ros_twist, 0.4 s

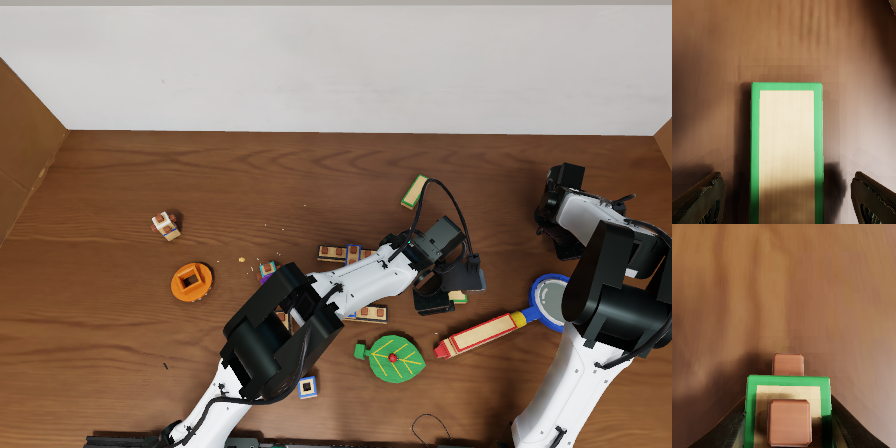R 420 -510 23, -1 -71 -71, -100 3 -2, 31. L 306 -193 17, 1 -50 -87, -100 -4 1, 59. Camera 54 4 754, 49 3 -87, 3 -100 -2

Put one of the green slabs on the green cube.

right_twist: {linear: {x: 0.003, y: 0.000, z: 0.003}, angular: {x: 0.00, y: -0.01, z: 0.00}}
right_gripper: {position: 0.000}
left_twist: {linear: {x: 0.000, y: -0.001, z: -0.001}, angular: {x: 0.00, y: -0.01, z: -0.01}}
left_gripper: {position: 0.016}
